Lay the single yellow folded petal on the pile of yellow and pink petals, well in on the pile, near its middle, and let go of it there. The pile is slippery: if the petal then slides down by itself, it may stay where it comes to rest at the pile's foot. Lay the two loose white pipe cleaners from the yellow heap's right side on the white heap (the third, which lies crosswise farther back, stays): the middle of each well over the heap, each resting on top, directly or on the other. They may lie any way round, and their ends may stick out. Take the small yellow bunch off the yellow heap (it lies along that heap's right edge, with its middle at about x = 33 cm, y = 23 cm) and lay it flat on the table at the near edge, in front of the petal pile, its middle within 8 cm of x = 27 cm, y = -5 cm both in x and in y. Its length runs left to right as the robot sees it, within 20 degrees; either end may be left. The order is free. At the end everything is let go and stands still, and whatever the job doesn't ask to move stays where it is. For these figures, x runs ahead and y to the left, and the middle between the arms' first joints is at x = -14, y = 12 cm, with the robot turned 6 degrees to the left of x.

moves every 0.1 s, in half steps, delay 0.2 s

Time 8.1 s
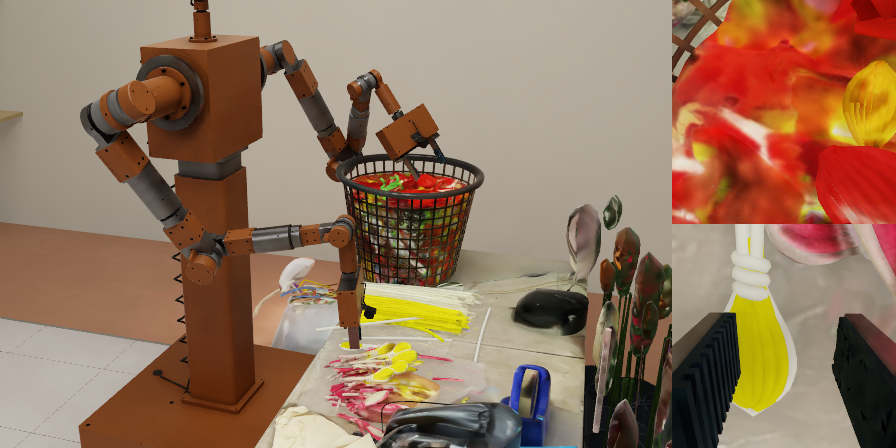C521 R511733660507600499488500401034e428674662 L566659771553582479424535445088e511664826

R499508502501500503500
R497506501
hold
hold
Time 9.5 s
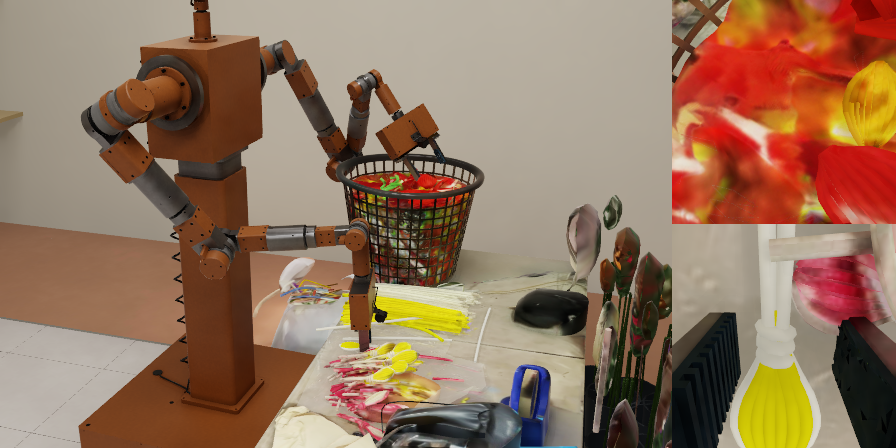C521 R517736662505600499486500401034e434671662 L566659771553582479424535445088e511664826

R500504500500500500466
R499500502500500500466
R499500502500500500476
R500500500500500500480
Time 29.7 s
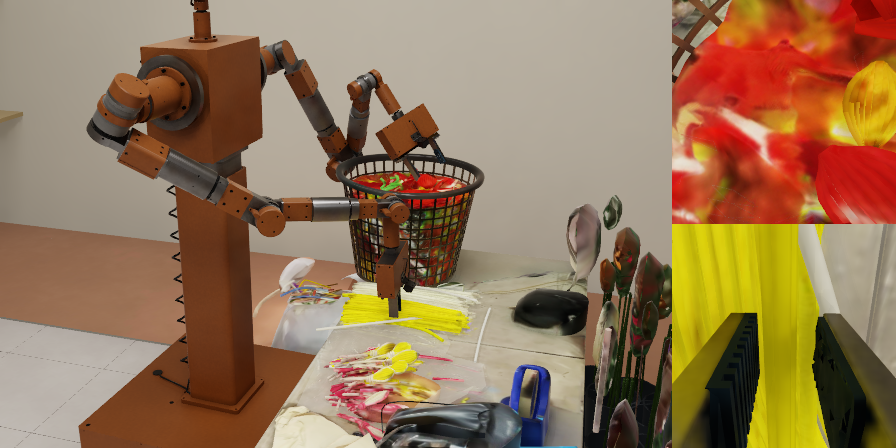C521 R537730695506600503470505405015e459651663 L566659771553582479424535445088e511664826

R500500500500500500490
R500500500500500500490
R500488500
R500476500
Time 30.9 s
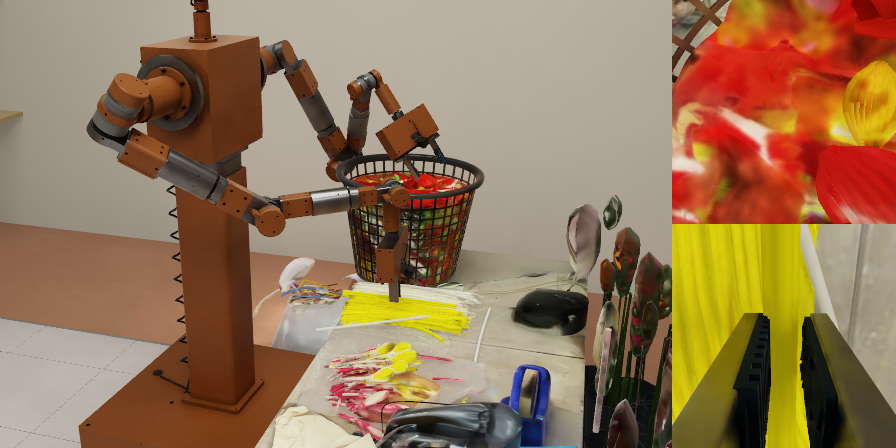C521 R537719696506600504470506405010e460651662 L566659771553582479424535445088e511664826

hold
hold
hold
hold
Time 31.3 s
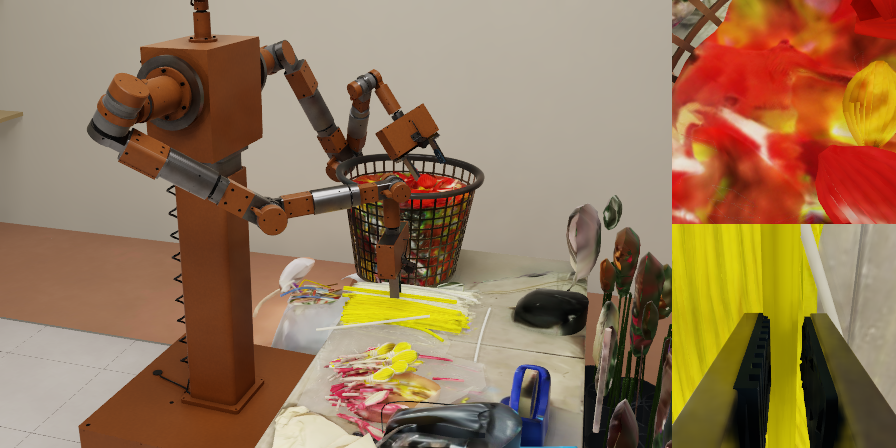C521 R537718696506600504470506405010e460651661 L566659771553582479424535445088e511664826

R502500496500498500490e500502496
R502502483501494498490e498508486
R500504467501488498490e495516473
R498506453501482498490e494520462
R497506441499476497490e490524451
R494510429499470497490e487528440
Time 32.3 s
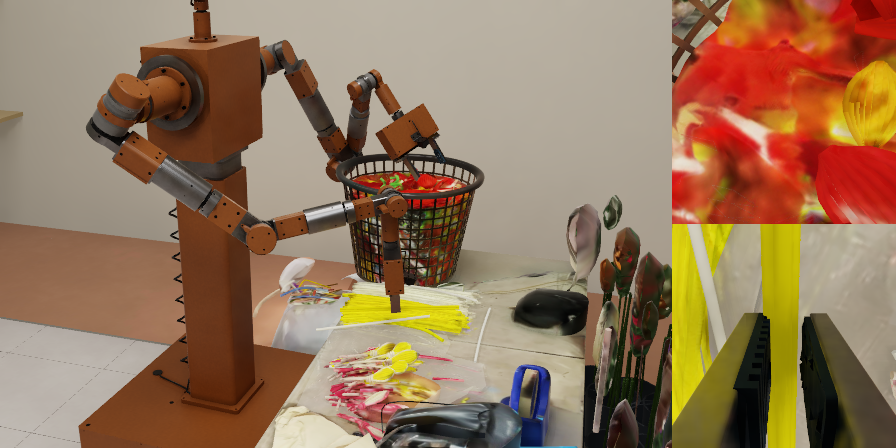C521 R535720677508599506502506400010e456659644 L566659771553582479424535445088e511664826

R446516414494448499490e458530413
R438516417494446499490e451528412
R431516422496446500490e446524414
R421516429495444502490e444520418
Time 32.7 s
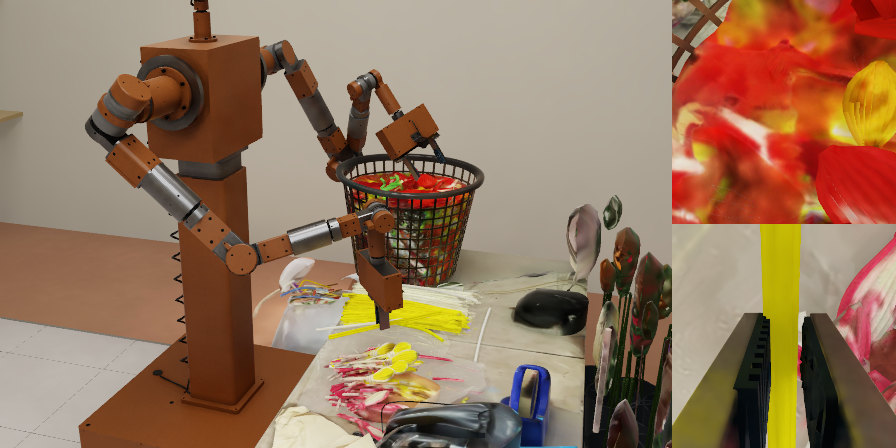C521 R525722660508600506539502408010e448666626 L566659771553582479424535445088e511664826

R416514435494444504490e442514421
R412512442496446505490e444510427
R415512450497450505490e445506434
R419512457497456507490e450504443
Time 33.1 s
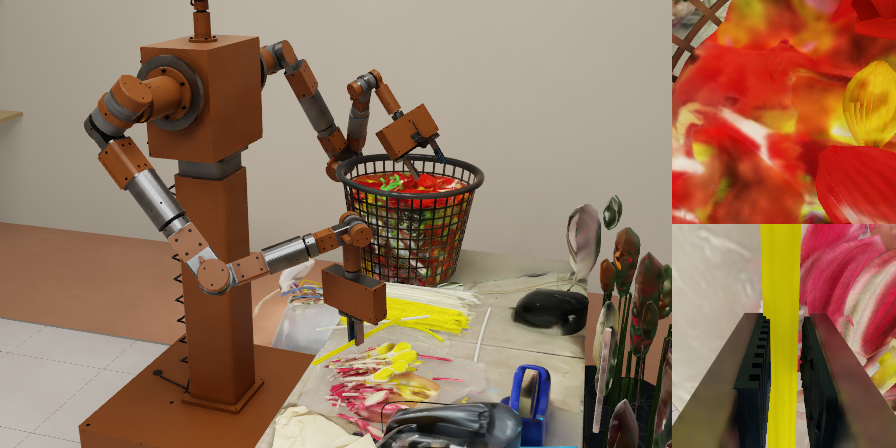C521 R506725645503600505578501437010e435670608 L566659771553582479424535445088e511664826

R426508464497462505490e456500452
R440506473500468504490e463500462
R454504480500476504490e473500474
R472502489498486504490e485498484
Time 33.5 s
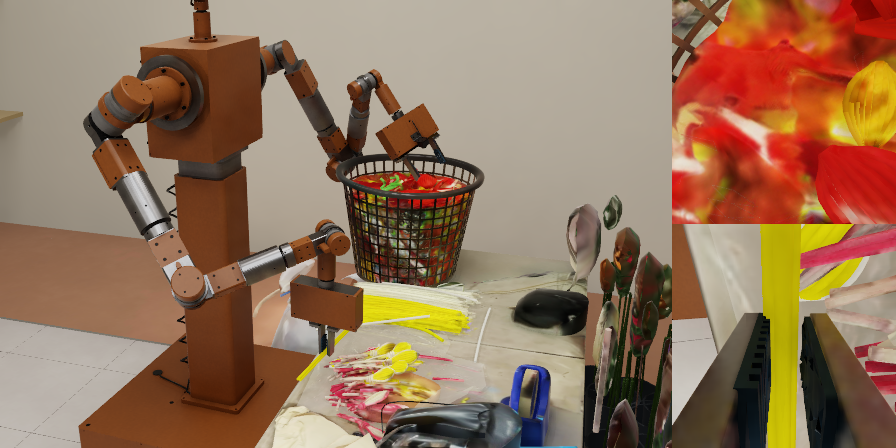C521 R492726638498600504592503460010e427670598 L566659771553582479424535445088e511664826

R489502495e496500494
hold
hold
hold
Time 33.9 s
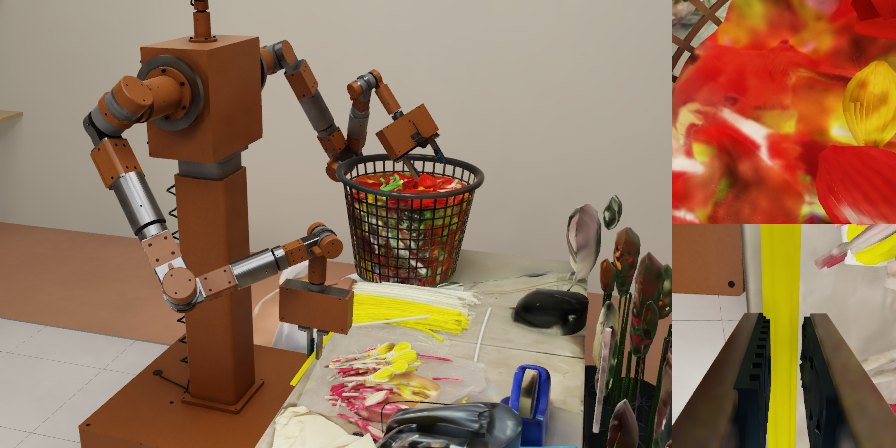C521 R487727636496600503595505468010e423670595 L566659771553582479424535445088e511664826

hold
R502518501e495504502
R502550501e486510506
R497558501e483510507
R495530502e489506504
R497506501
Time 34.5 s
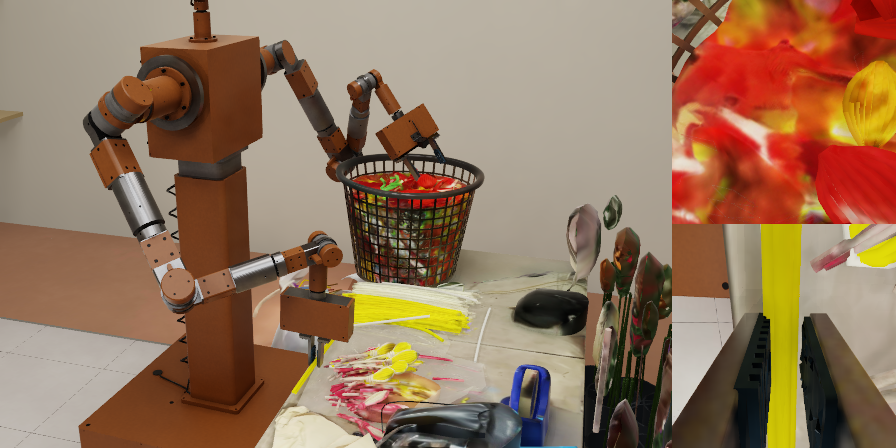C521 R487733636496600503595505468010e422671596 L566659771553582479424535445088e511664826

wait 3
R500504500
R500508500
R500506500500500500520
R500502500500500500520
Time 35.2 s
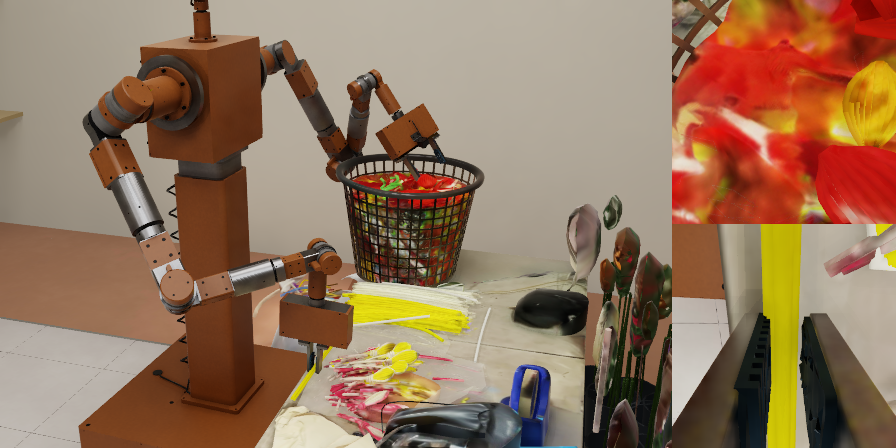C521 R487736636496600503595505468010e421671596 L566659771553582479424535445088e511664826

R500500500500502500516
hold
hold
hold
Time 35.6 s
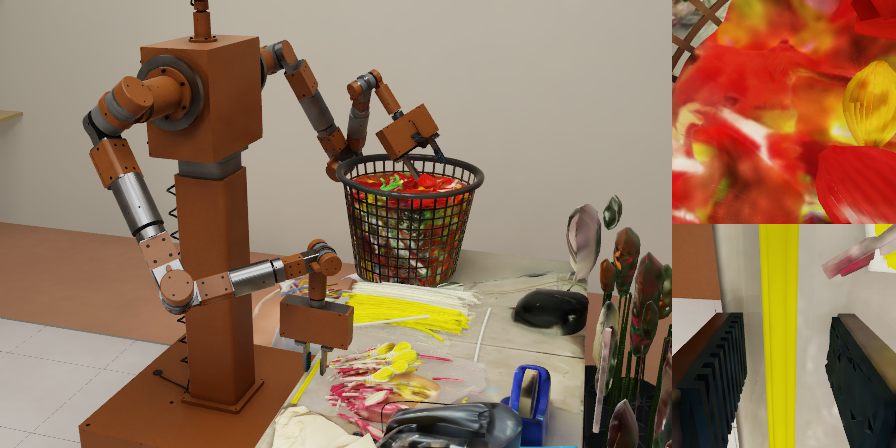C521 R487736636496600503595505468029e421672596 L566659771553582479424535445088e511664826

hold
R500488500
R500476500
R500472500
R500472500
R502472501
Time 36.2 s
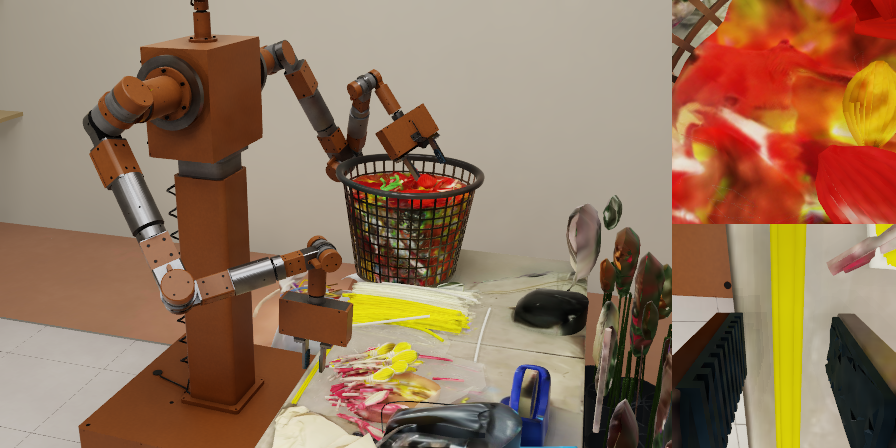C521 R486734636495600502595505468029e422671596 L566659771553582479424535445088e511664826

R503472499
R503472499
R500472500
R500482500
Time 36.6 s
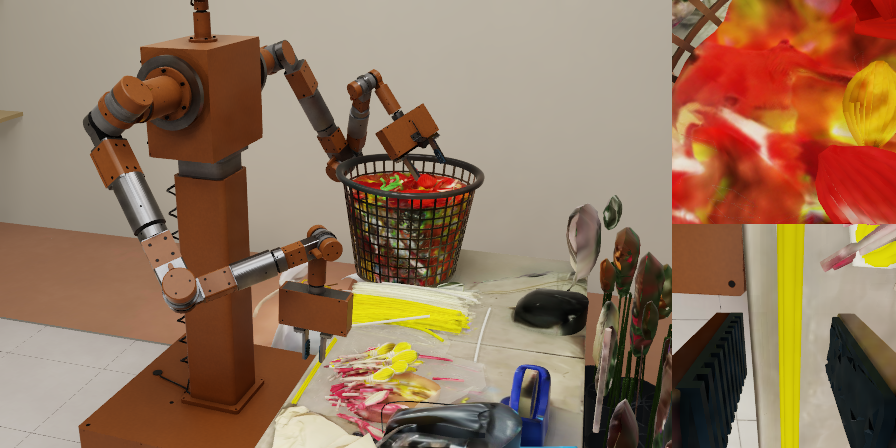C521 R486727636495600502595505468029e424670595 L566659771553582479424535445088e511664826

R503494499
hold
hold
hold
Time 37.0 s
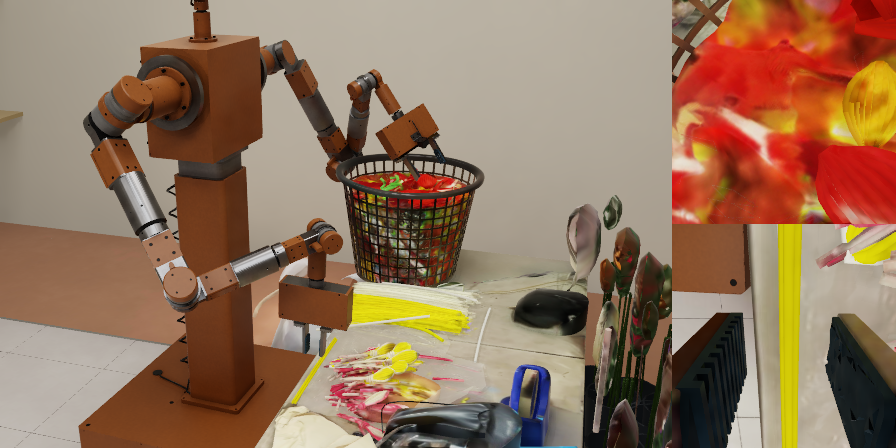C521 R487725636495600502595505468029e424670595 L566659771553582479424535445088e511664826

R504500506501502498500e499502502
R515500520503510495500e500506513
R529500536506522492500e502512528
R539498557508532488500e505518545
R548496570511540486500e505522558
R556492582516546485500e505522569
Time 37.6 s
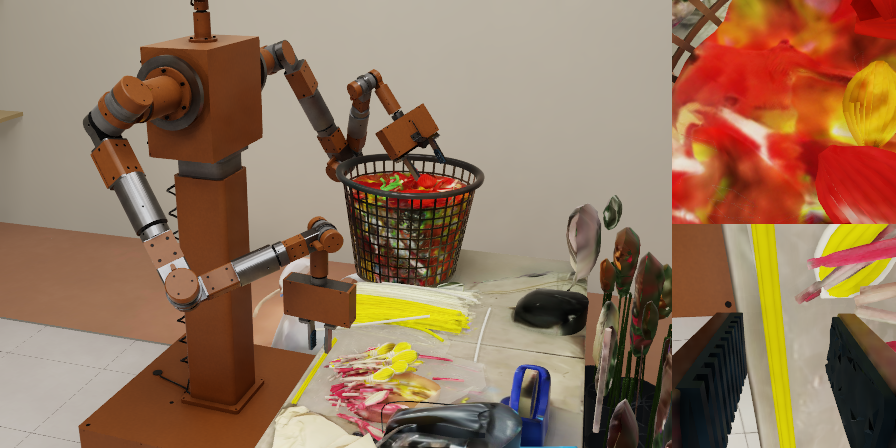C521 R491725642501600505590501457029e425671599 L566659771553582479424535445088e511664826

R558488588518554486500e506522576
R558484592519556487500e503520581
R558480592524556487500e500518584
R554478586528558489500e495516584
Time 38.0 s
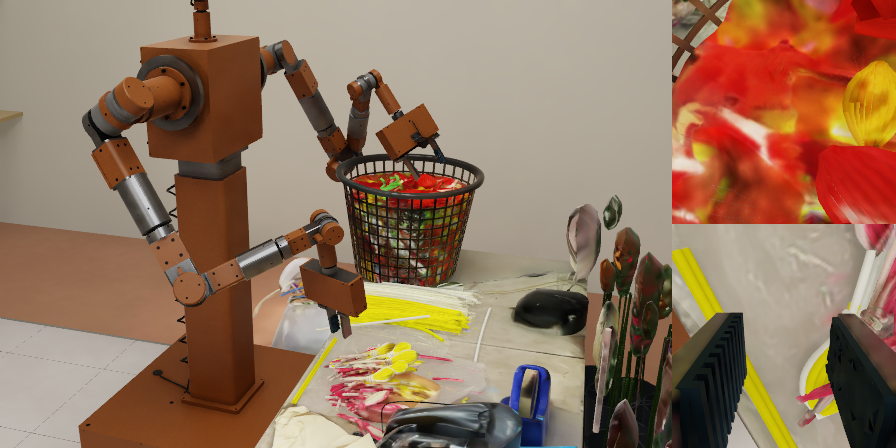C521 R504722658516598513568499426029e426676613 L566659771553582479424535445088e511664826

R547476578526556492500e494512581
R541476571525550494500e497506576
R536478559524544496500e496504569
R527482546521536499500e495502557
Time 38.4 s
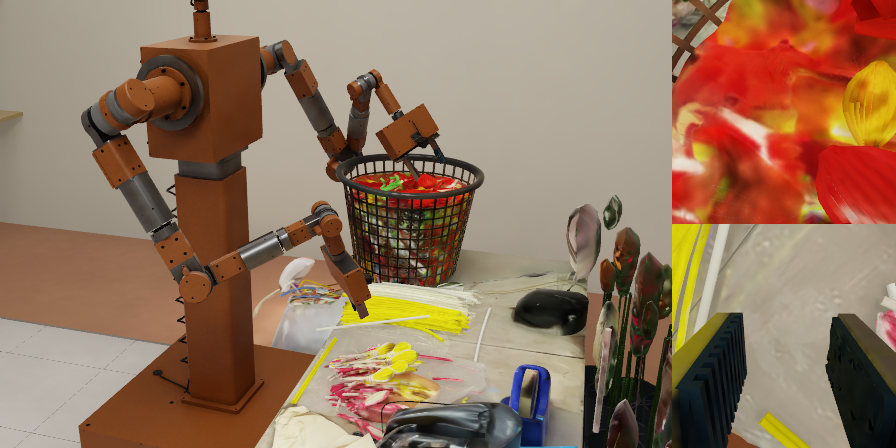C521 R516717675531593521531511406029e425679630 L566659771553582479424535445088e511664826

R518486535516528499500e497500543
R510492520509516500500e498500523
R503498508e500500509
hold
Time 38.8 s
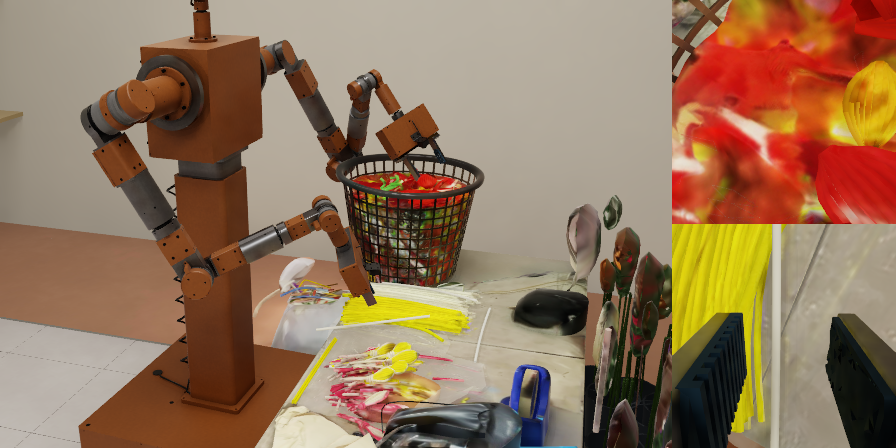C521 R521714684539589525507524403029e424679641 L566659771553582479424535445088e511664826

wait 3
R501512503499500502500e503498504
R502542510500498509500e509496509
R499572520501498516500e516492512
R494586522499498520500e519492516
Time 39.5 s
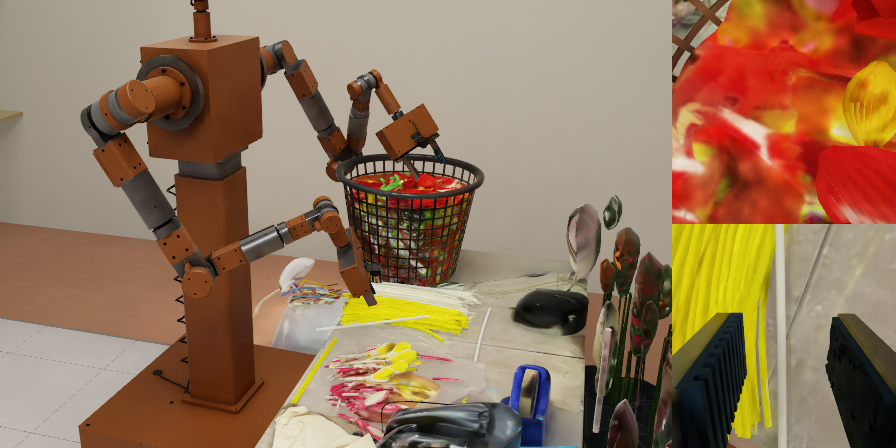C521 R521716684537590525506524403029e424679642 L566659771553582479424535445088e511664826

R491580518498498517500e517492515
R493552514499498511500e513494511
R495520506e506498505
hold
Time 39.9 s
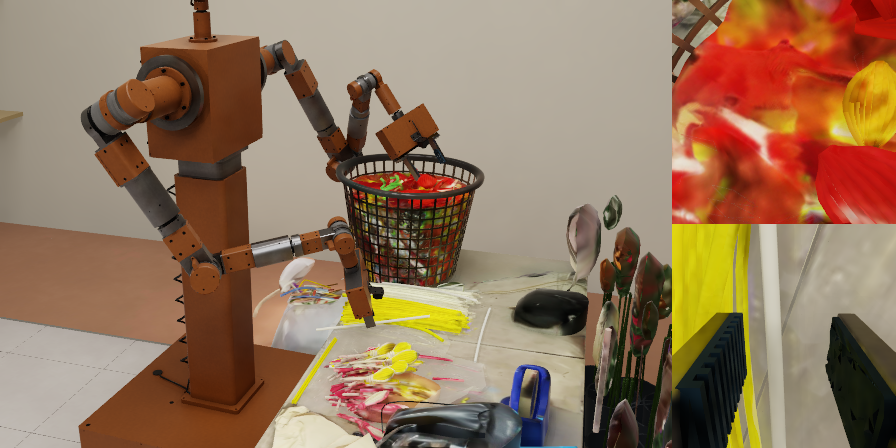C521 R521733687526593525503525403029e427678645 L566659771553582479424535445088e511664826

hold
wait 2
R502506501
R504512502
R502508501500500500470
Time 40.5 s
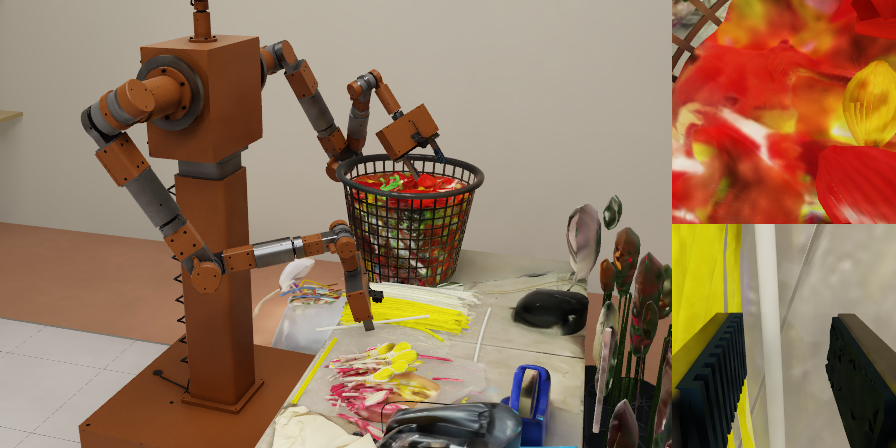C521 R520734688525594525503525403029e428677645 L566659771553582479424535445088e511664826

R500502500500500500470
R499500502500500500480
R500500500500500500492
hold
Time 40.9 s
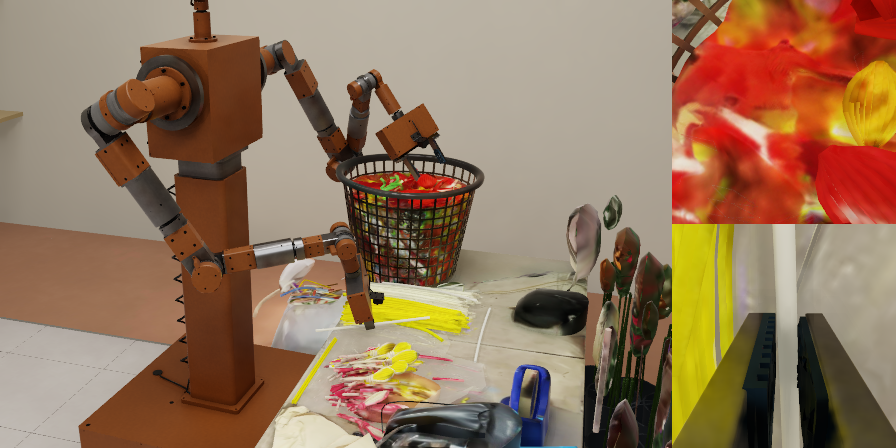C521 R521735688525594525503525403004e428677645 L566659771553582479424535445088e511664826

hold
hold
R500488500
R500476500
R502472501
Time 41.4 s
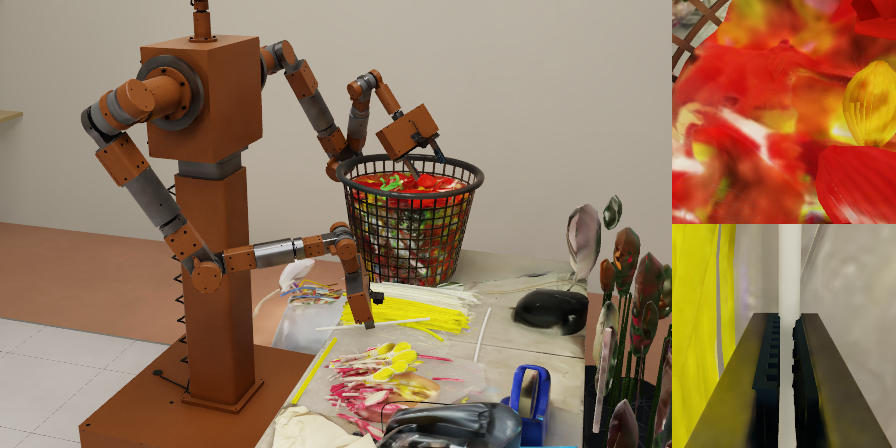C521 R521735688524594525504525403004e428677645 L566659771553582479424535445088e511664826

R502472501
R502470501
R502470501
R502470501
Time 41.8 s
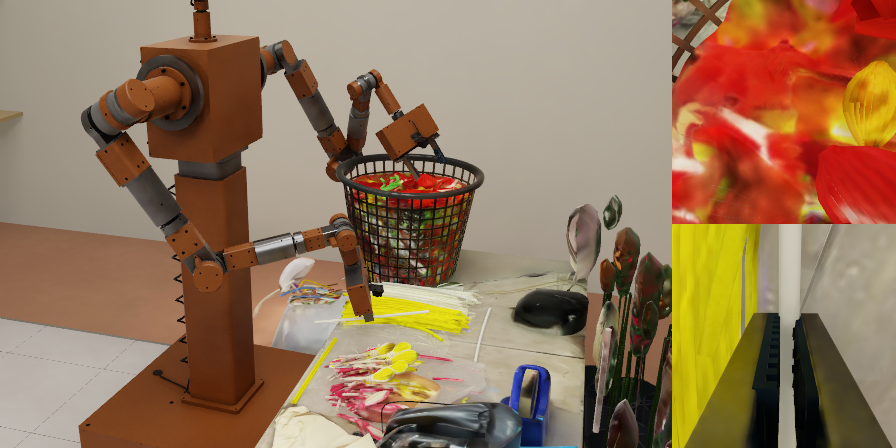C521 R520730689524594525504525403004e429677645 L566659771553582479424535445088e511664826

R500472500
R501482498
R502494501
hold
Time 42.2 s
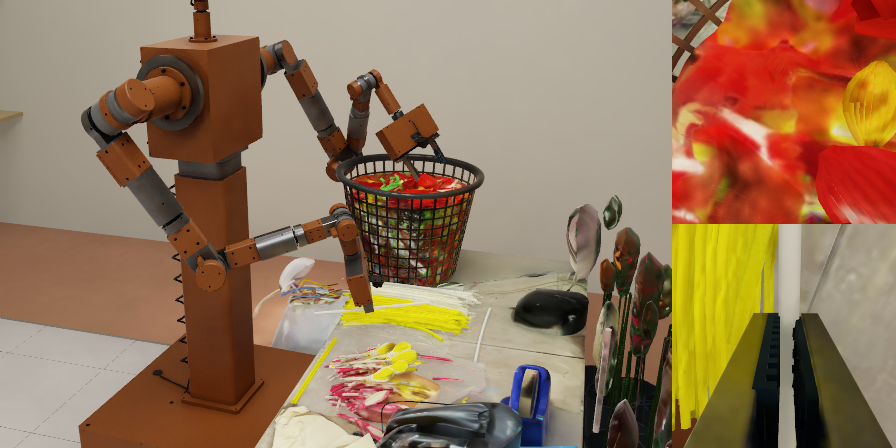C521 R520724689524594525504525403004e430676645 L566659771553582479424535445088e511664826

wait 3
R508500506502500501496e505498503
R529500523512504499496e515492510
R556500545522508495496e525486517
R576498563531512495496e535478524
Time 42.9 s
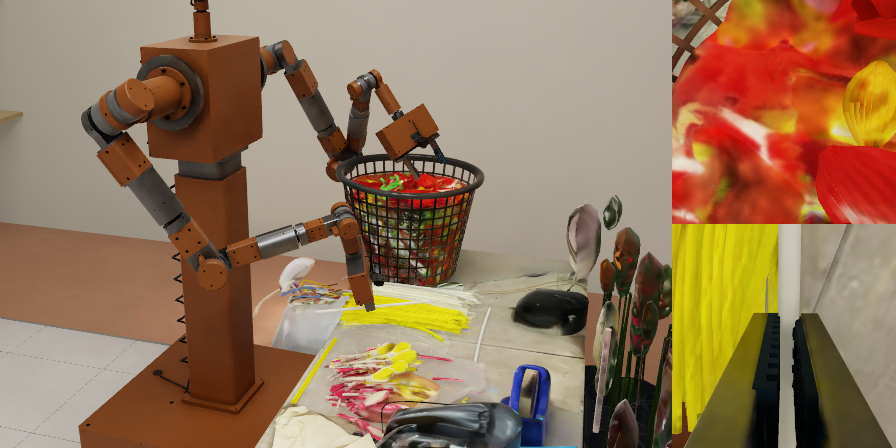C521 R522723690525593527504526404004e432675646 L566659771553582479424535445088e511664826

R590492576539518497496e545470531
R596488582542522496496e548466534
R594486581541524498496e547464536
R585486577540526499496e545462535
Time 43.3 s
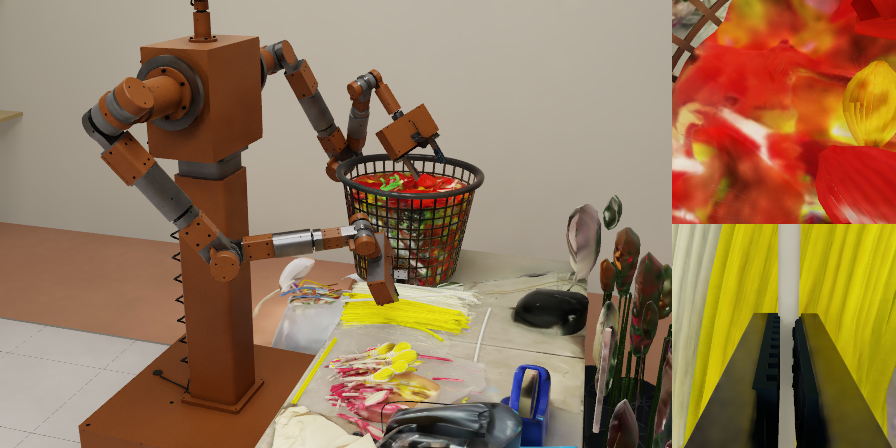C521 R542722706534581548493553416004e440670652 L566659771553582479424535445088e511664826

R574488569537526502496e538464532
R555494557529524505496e531468528
R537494542521518503496e523476522
R519498525513510502496e512486512
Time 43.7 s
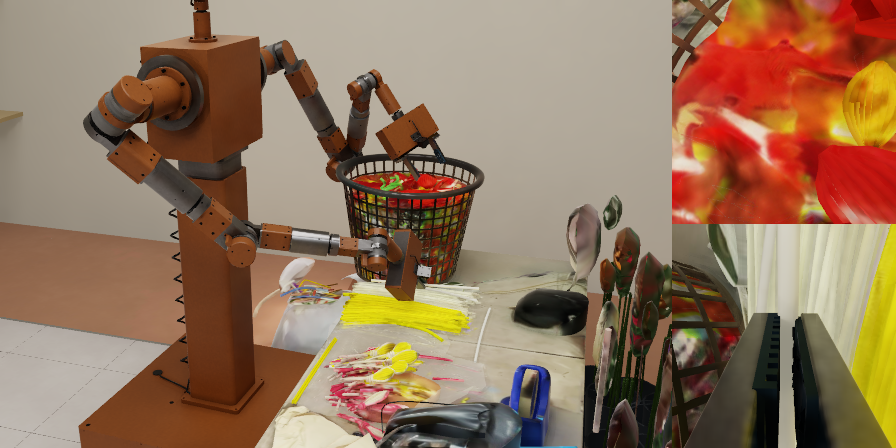C521 R558720720544566560478573436004e448663658 L566659771553582479424535445088e511664826

R506500510505504503496e506494505
hold
hold
hold
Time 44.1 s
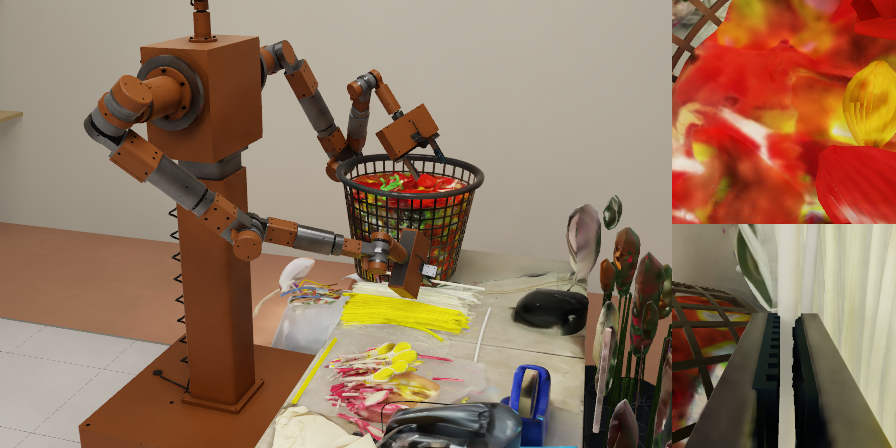C521 R561720723547563562474577441004e450660660 L566659771553582479424535445088e511664826

hold
R505508507e508494502
R512524521e524476505
R514534527e536466508
R507530521e528470507
R502512510e512486503
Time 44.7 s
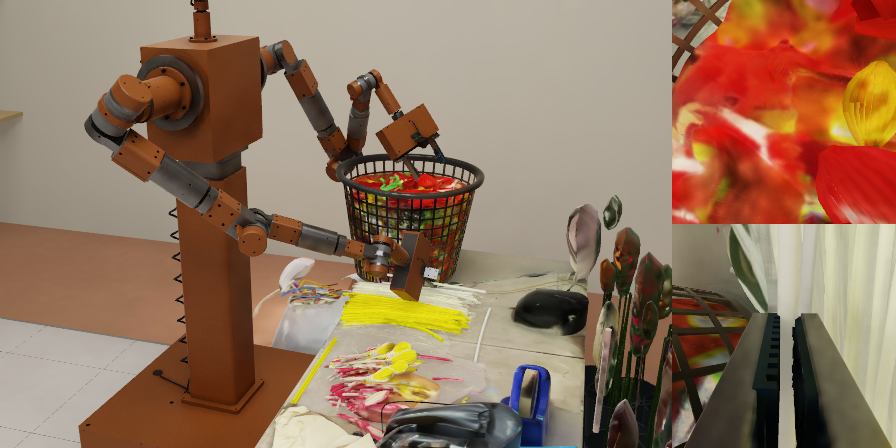C521 R563724725547563562473577442004e453658661 L566659771553582479424535445088e511664826

hold
hold
hold
hold
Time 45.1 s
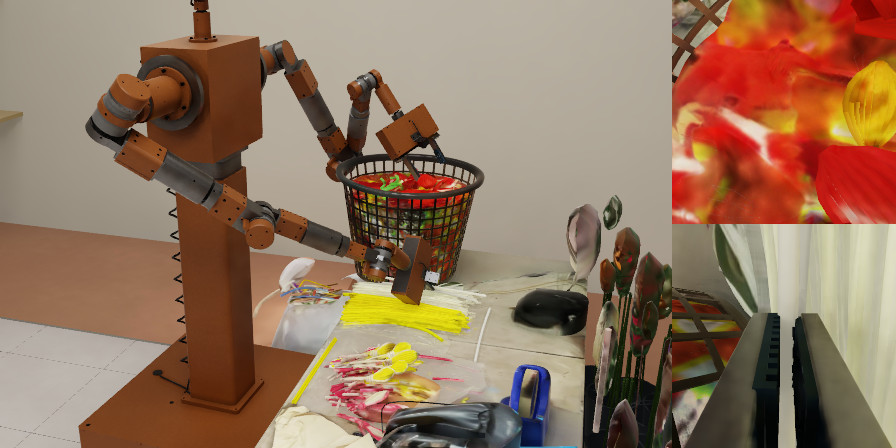C521 R563726727546563562473577442004e456654662 L566659771553582479424535445088e511664826

R500500500500500500516
R500500500500500500516
R500500500500500500512
hold
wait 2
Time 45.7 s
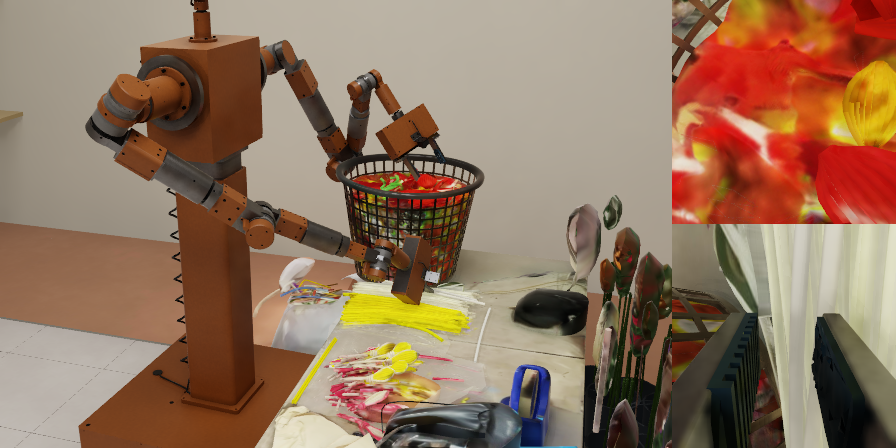C521 R563726727546563562473577442019e456654662 L566659771553582479424535445088e511664826

R496490494500500500525
R494480488498500499525
R494478486499500497516
R493480483
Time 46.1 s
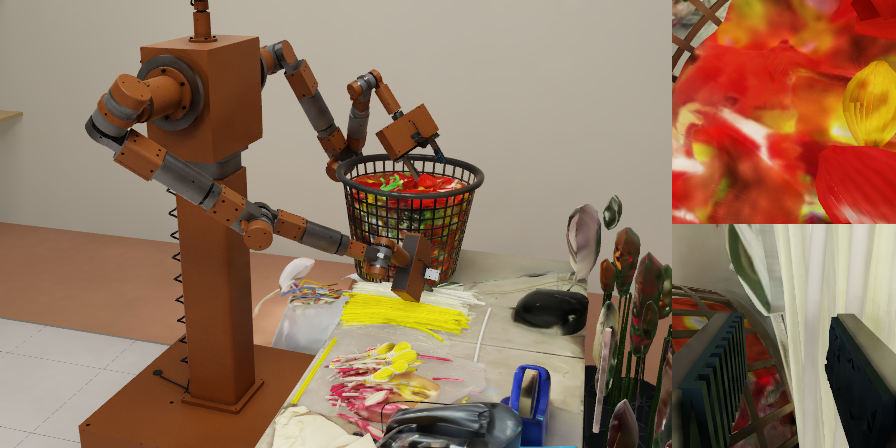C521 R563724727547563562473577442034e455656662 L566659771553582479424535445088e511664826

R492480485
R494478486
R492478485
R493478483
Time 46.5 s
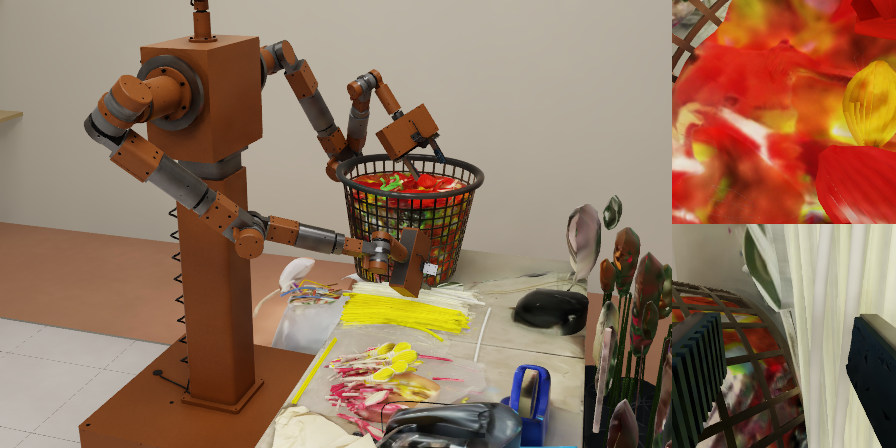C521 R562719724547563562474577442044e450660661 L566659771553582479424535445088e511664826

R496488489
R499496497
hold
hold
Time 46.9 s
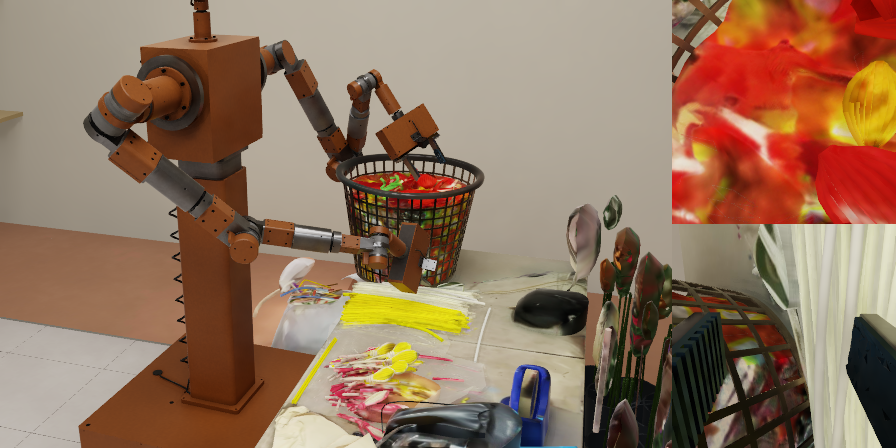C521 R560715722547562562474577442044e448662660 L566659771553582479424535445088e511664826

hold
hold
hold
hold
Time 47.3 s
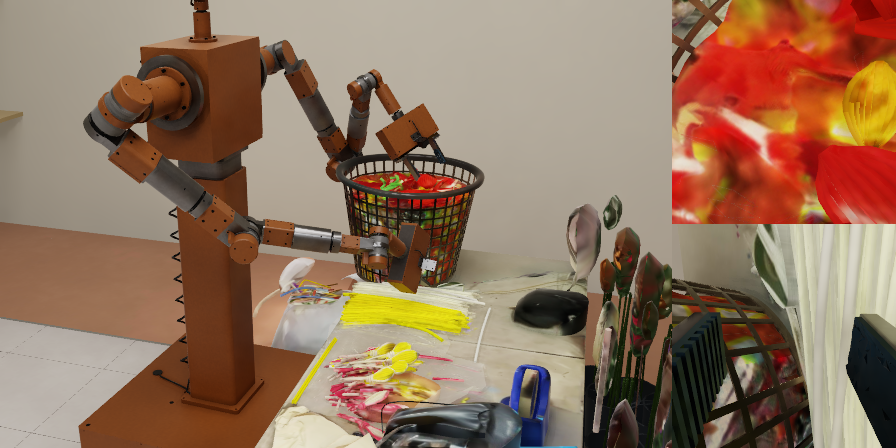C521 R560715722547562562474577442044e448662660 L566659771553582479424535445088e511664826

hold
hold
hold
hold
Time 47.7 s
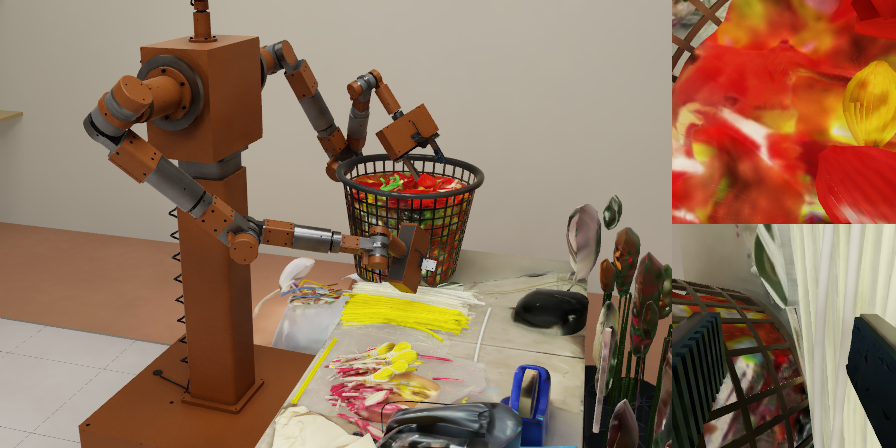C521 R560715722547562562474577442044e448662660 L566659771553582479424535445088e511664826

hold
hold
hold
hold
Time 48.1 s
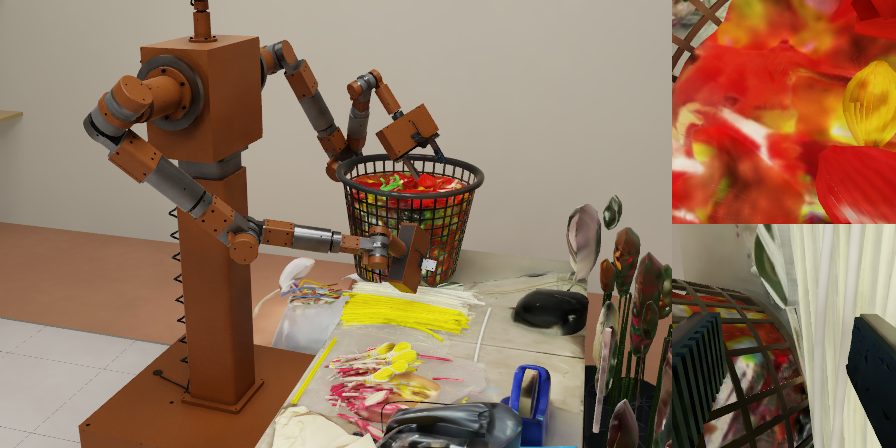C521 R560715722547562562474577442044e448662660 L566659771553582479424535445088e511664826

done
